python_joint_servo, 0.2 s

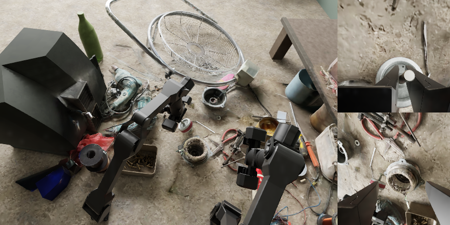R joints -28 59 72 -85 -20 72, 187 -263 239, 43 16 -89, -90 16 -40, 54. L joints -32 138 130 -76 7 -99, 403 -52 81, 2 -16 -99, 92 -39 9, 5. Camera -85 -18 898, 54 2 -84, 7 -100 3
right.servo_j([-0.487, 1.022, 1.262, -1.482, -0.347, 1.264])
right.gripper.move(0.054)
left.servo_j([-0.561, 2.402, 2.264, -1.325, 0.121, -1.733])
left.gripper.move(0.005)

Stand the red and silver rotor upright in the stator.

left.servo_j([-0.559, 2.386, 2.243, -1.305, 0.128, -1.732])
left.gripper.move(0.000)
